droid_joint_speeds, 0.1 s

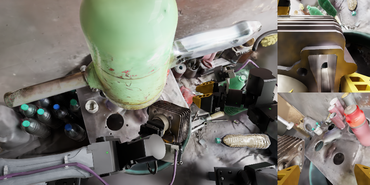R joints 11 72 37 0 -60 6, 269 -163 186, 24 92 -30, 72 -38 -58, 67. L joints -78 87 62 -19 -18 36, 138 -41 176, 45 -61 -66, -80 6 -60, 40. Camera 28 34 824, 36 0 -93, 1 -100 0

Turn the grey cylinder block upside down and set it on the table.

[0.14, 0.37, -0.08, 0.75, 0.35, -0.31, 0.28, 0.07, 0.43, 0.60, -0.78, 0.15, -0.54, 0.84]
